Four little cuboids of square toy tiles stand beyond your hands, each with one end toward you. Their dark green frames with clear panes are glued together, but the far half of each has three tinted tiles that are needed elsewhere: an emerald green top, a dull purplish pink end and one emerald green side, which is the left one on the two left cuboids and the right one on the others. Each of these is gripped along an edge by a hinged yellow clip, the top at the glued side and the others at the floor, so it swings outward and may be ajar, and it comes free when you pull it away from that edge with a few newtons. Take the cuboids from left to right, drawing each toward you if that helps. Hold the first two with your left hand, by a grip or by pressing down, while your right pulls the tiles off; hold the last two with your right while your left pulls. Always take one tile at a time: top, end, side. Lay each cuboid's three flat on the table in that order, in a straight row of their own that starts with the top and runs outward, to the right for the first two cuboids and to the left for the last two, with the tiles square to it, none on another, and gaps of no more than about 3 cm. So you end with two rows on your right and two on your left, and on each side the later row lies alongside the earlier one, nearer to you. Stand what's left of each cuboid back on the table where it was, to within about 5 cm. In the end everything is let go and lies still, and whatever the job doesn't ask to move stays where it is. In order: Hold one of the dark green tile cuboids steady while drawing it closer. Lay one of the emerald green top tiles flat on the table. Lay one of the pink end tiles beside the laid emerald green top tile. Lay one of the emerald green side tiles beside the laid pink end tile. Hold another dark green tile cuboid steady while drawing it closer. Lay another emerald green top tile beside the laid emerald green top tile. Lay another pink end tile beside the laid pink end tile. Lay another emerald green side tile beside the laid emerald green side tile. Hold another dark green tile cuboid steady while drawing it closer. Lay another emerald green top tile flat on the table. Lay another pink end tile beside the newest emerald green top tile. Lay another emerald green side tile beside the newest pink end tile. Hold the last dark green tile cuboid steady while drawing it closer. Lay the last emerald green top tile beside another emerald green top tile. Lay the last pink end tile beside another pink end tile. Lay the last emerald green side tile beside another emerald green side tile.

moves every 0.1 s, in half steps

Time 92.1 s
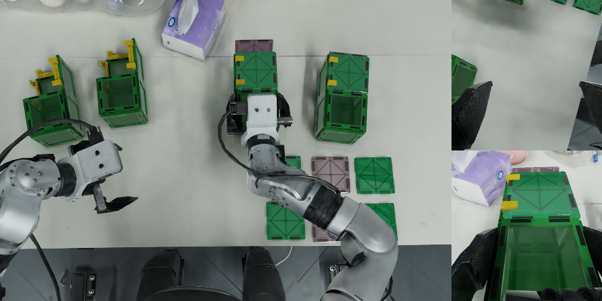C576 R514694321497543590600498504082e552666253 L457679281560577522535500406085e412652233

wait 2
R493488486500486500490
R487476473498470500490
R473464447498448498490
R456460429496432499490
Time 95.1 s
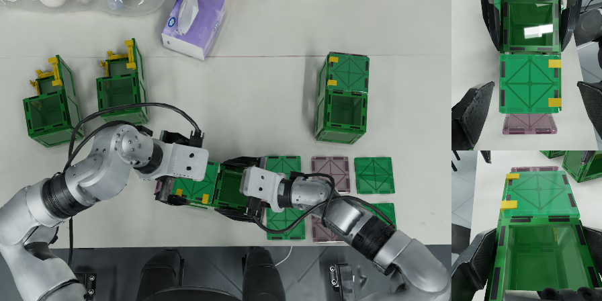C576 R497698280411543517518498598081e567660239 L485685280552585488481498402081e428654258

R506520493493502496490 L504496499
R506520493493502496490
R506520493493502496490
R506520493493502496490
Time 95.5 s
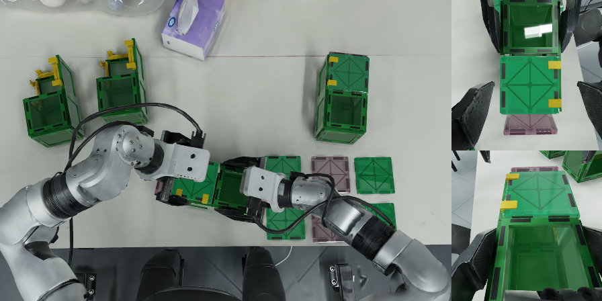C576 R497698280411543517518498598081e567660239 L485685280552585489480499402081e429654258

R506520493493502494490
R506520493493502494490
R506520493493502496490 L501520506502500500500
R508520493493502496490 L499540512504498501500
R508520493493502496490 L499542512
R506520493493502494490 L498532508
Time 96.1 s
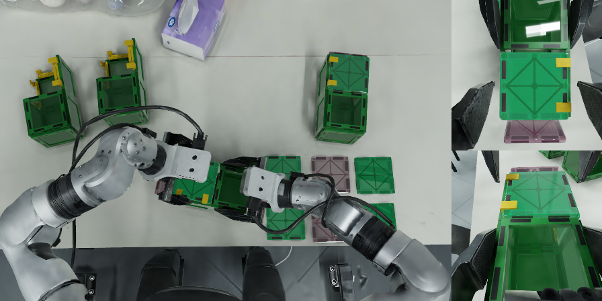C576 R497698280411542517518498598081e567660239 L485690281552585490480500402081e429657257

R506520493493502494490 L499524504
R506520493493502494490 L500524502
R508520493493502494490 L500516502
R508520493493502494490 L498508500
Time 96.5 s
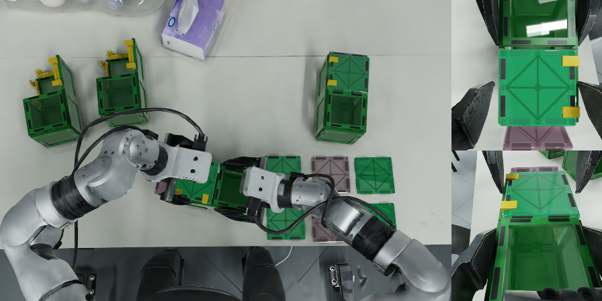C576 R497698280411542517518498598081e567660239 L485693282552585490480501402081e429658257

R508520493493500494490 L498504500500500500480
R508520493493500494490 L498504500500500500480
R508520493493502494490 L498502500500500500489
R508520493493502494490 L498502502500500500490
